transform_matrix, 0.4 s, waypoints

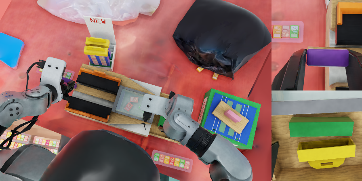R 247 -41 85, -1 9 -100, 99 14 1, 80. L 190 274 130, 56 10 -82, 19 -98 1, 34. Camera 115 -1 788, 22 11 -97, 46 -89 0
right matrix: -0.135 0.991 -0.006 0.247 0.987 0.135 0.085 -0.041 0.086 0.005 -0.996 0.085; gripper: 0.080
left matrix: 0.805 0.185 0.563 0.190 0.159 -0.983 0.096 0.274 0.571 0.012 -0.821 0.130; gripper: 0.034

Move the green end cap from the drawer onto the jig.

right matrix: -0.142 0.990 -0.024 0.244 0.985 0.144 0.093 -0.038 0.096 -0.010 -0.995 0.039; gripper: 0.082
left matrix: 0.806 0.185 0.562 0.190 0.158 -0.983 0.096 0.274 0.570 0.011 -0.821 0.130; gripper: 0.026
